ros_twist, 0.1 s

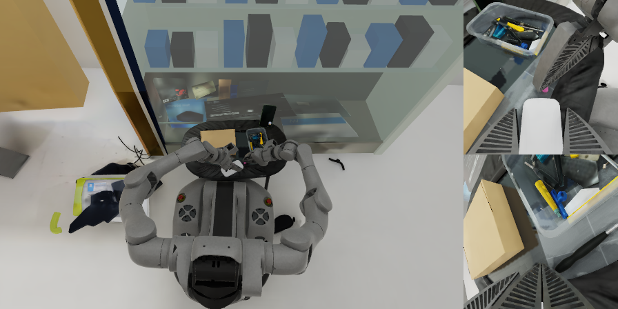R 621 -96 28, 26 59 -76, -31 -70 -64, 0. L 587 -50 31, 31 -45 -84, -82 -57 0, 72. Camera -157 -29 1326, 53 0 -85, 5 -100 2

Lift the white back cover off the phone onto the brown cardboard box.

right_twist: {linear: {x: 0.002, y: 0.013, z: -0.023}, angular: {x: 0.00, y: 0.00, z: 0.00}}
right_gripper: {position: 0.000}
left_twist: {linear: {x: 0.006, y: -0.013, z: -0.020}, angular: {x: 0.00, y: 0.00, z: 0.00}}
left_gripper: {position: 0.071}
